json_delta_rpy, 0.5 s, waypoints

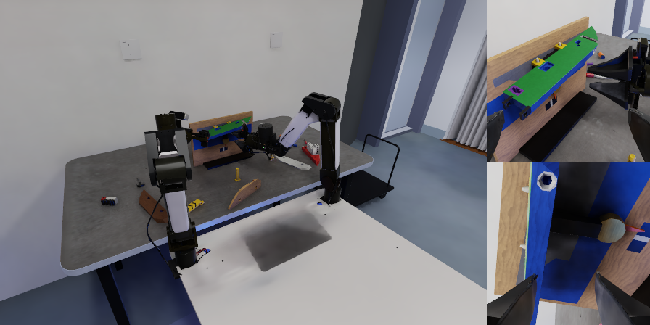R 419 -95 156, 94 33 -10, -1 -26 -97, 39. L 340 105 251, 56 -79 -23, -82 -58 1, 88. Camera -577 430 666, 75 -43 -49, -50 -87 0

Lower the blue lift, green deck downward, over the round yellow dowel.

{"right": {"position": {"x": 2.8, "y": -23.7, "z": 19.4}, "rotation": {"roll": 9.5, "pitch": -8.4, "yaw": -3.9}}, "left": {"position": {"x": 0.3, "y": -0.3, "z": 0.8}, "rotation": {"roll": 0.0, "pitch": -0.1, "yaw": -0.1}}}
